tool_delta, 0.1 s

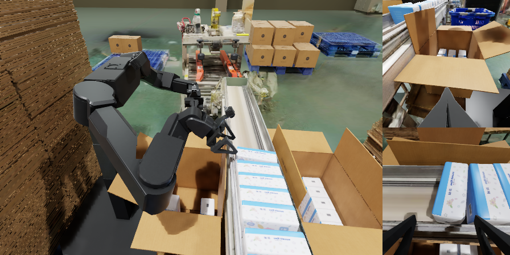R 145 472 589, 82 56 -10, -9 -5 -100, 82. L 17 573 963, 2 26 -97, -100 0 -2, 0. Camera 933, 0 56 83, 100 0 0

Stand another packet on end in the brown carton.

R495502521495499503501 L500500500500500500500
